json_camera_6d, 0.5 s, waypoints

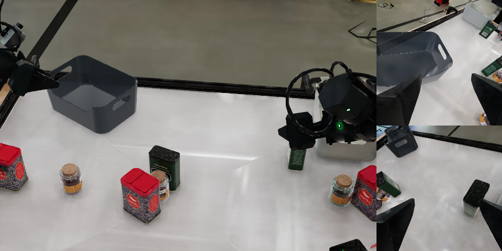R 209 8 1041, -53 7 84, 83 -12 54, 80. L -287 -93 1145, 80 24 55, 47 32 -82, 62. Camera 817, 0 -77 -64
{"right": {"position": [0.209, 0.008, 1.041], "rotation": [-0.141, -0.990, -0.001, 0.835, -0.120, 0.538], "gripper": 0.080}, "left": {"position": [-0.287, -0.093, 1.145], "rotation": [0.376, -0.915, -0.144, 0.469, 0.322, -0.822], "gripper": 0.062}}

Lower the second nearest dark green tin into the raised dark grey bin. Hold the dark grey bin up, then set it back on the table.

{"right": {"position": [0.225, 0.010, 1.075], "rotation": [0.007, -0.937, 0.350, 0.998, 0.027, 0.053], "gripper": 0.080}, "left": {"position": [-0.313, -0.146, 1.237], "rotation": [0.491, -0.859, 0.144, 0.736, 0.321, -0.596], "gripper": 0.061}}
